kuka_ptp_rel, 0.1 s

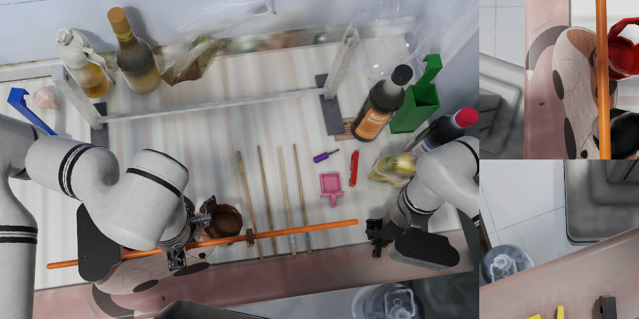R joints 58 75 -131 -70 -93 -93 38, 309 -248 19, -20 -1 -98, 0 100 -1, 15. L joints -81 -76 110 112 74 113 -31, 198 123 177, -5 4 -100, 94 35 -3, 10. Camera 137 6 892, 31 7 -95, 21 -98 0

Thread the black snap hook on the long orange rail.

R: PTP_REL {A1 0.05, A2 -0.02, A3 0.01, A4 0.10, A5 0.07, A6 -0.09, A7 -0.07}
R: GRIP(0.0)
L: GRIP(0.0)
